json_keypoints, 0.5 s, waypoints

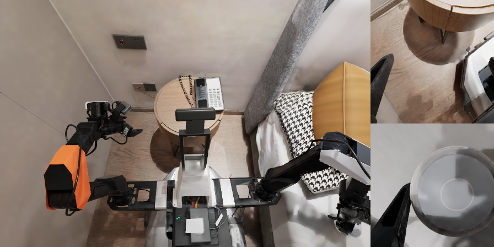R -174 -590 177, -38 -42 -83, -75 67 0, 79. L 245 266 289, 49 -41 -77, -64 -77 0, 101. Camera -133 28 992, 47 0 -88, -3 -100 -2
{"right": {"points": [-128.5, -539.6, 276.0, -136.9, -622.6, 176.7, -210.3, -556.9, 176.8]}, "left": {"points": [185.6, 315.2, 381.5, 206.0, 219.6, 289.4, 283.2, 312.3, 289.2]}}

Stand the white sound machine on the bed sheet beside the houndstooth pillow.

{"right": {"points": [-129.4, -538.2, 259.5, -151.1, -607.3, 159.6, -194.7, -569.3, 159.5]}, "left": {"points": [185.4, 314.3, 381.8, 206.6, 219.0, 289.5, 282.7, 313.0, 289.1]}}
